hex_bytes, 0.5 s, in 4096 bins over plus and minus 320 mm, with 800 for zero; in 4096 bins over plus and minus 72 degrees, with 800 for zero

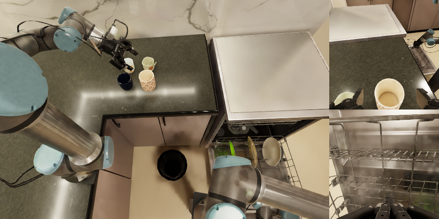R 596 1296 38, 19 89 42, -98 19 3, 1. L -185 617 562, 69 72 -12, -17 0 -98, 88. Camera 1662, -6 89 44, 100 7 0

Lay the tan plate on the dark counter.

5A58C17A29477C77D8FEE800800800800800800002
